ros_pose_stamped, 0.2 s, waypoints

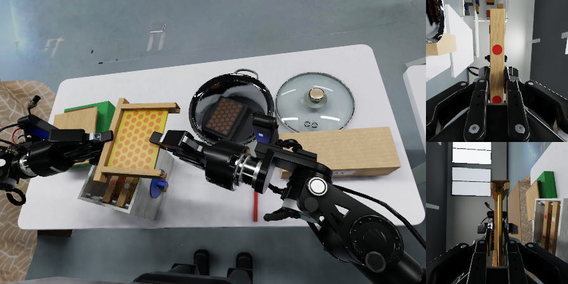R 332 -7 332, 32 94 -8, 1 -9 -100, 20. L 338 105 318, 27 -96 8, 0 8 100, 21. Camera 166 -195 726, 38 20 -90, 10 -98 -18
right_pose: {position: {x: 0.3324, y: -0.0069, z: 0.3315}, orientation: {x: -0.729, y: 0.107, z: -0.121, w: 0.666}}
right_gripper: {position: 0.0204}
left_pose: {position: {x: 0.3378, y: 0.1049, z: 0.3178}, orientation: {x: 0.670, y: 0.101, z: 0.091, w: 0.729}}
left_gripper: {position: 0.0207}

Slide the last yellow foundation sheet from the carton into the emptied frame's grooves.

right_pose: {position: {x: 0.3318, y: -0.0086, z: 0.3296}, orientation: {x: -0.729, y: 0.107, z: -0.119, w: 0.665}}
right_gripper: {position: 0.0220}
left_pose: {position: {x: 0.3379, y: 0.1050, z: 0.3178}, orientation: {x: 0.670, y: 0.101, z: 0.091, w: 0.729}}
left_gripper: {position: 0.0000}
